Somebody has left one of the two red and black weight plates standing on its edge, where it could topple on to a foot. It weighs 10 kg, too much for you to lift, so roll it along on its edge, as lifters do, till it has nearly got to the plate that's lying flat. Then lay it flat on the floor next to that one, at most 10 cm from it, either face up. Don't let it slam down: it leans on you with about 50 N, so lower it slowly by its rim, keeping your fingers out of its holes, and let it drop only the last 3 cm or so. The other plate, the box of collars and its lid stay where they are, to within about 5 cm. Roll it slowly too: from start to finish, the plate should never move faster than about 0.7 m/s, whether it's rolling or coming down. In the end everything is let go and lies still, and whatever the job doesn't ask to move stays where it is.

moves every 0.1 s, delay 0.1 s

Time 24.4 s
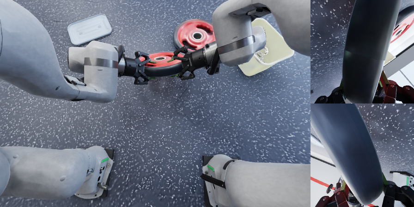C571 R512639344417556505528548417067e571515260 L497640343576560525507453588069e429512257

R497508493507501501490 L502504494508499500490
R497508494507500501490 L502504495508499500490
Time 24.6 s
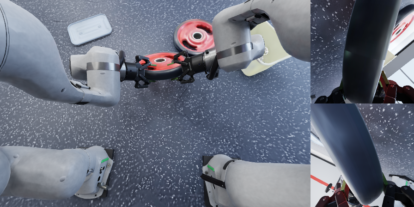C571 R512642342417555508528553420067e570515260 L497643341576559529508448585069e430512258

R497507494507500501490 L502504495508499499490
R497507495506500501490 L503503496507499499490
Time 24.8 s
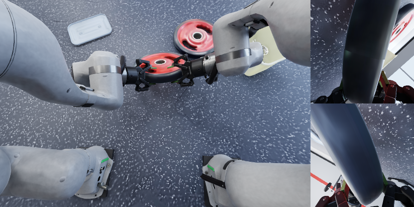C571 R512645340417555511528557423067e570515260 L497646339575558532508444582069e430512259

R497506496506500501490 L503502496507499499490
R497505496506500501490 L502502497507499500490
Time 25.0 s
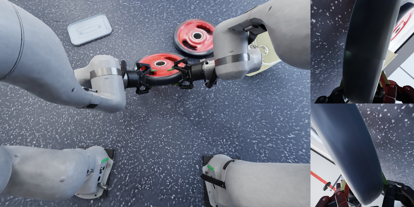C571 R512647338417554514527561426067e570515261 L497648338575556534508440580069e430512260

R497505496506500502490 L502502497507499499490
R497505496506500502490 L503502497507499499490
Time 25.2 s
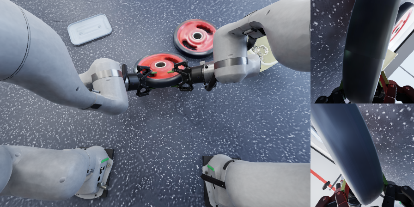C571 R512649337417553516527565429067e570516262 L497650337575555537509437577069e431513262

R497504497505500502490 L503501497507499499490
R497503497505500502490 L503500498506499499490
